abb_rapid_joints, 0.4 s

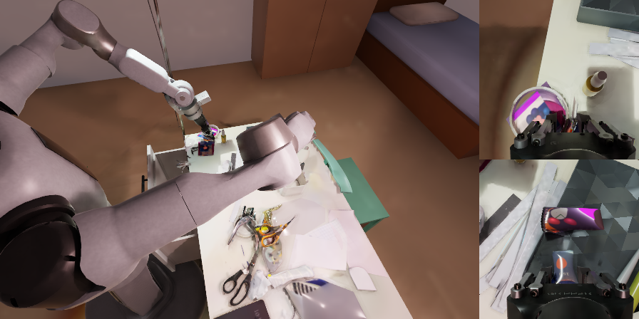R joints -153 -74 67 49 74 -12 -48, 639 -145 457, 8 33 -94, 97 -23 0, 35. L joints -30 -60 109 -82 -128 26 -16, 583 147 426, 31 -15 -94, -42 -91 0, 29. Camera 116 -453 1260, 44 40 -81, 67 -74 0
T_ROB_R: MoveAbsJ [-152.8,-73.8,67.4,49.0,74.1,-11.6,-48.1], vmax, fine, tool0;
T_ROB_R: g_MoveTo 35.1;
T_ROB_L: MoveAbsJ [-29.8,-59.5,108.7,-81.7,-127.7,26.1,-15.8], vmax, fine, tool0;
T_ROB_L: g_MoveTo 29.2;

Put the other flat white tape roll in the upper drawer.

T_ROB_R: MoveAbsJ [-150.9,-72.9,67.5,51.5,74.1,-12.4,-48.0], vmax, fine, tool0;
T_ROB_R: g_MoveTo 0.0;
T_ROB_L: MoveAbsJ [-29.9,-59.6,108.9,-81.6,-127.3,26.1,-15.2], vmax, fine, tool0;
T_ROB_L: g_MoveTo 0.0;
